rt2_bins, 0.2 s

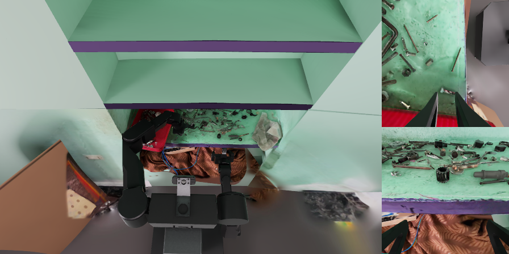R 444 -230 12, 94 1 -34, 1 -100 0, 99. L 545 47 72, 1 -14 -99, -100 6 -2, 22. Camera -166 -35 1258, 54 1 -84, 1 -100 0

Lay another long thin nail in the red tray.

0 128 128 128 128 128 128 1 121 118 117 129 128 112 197
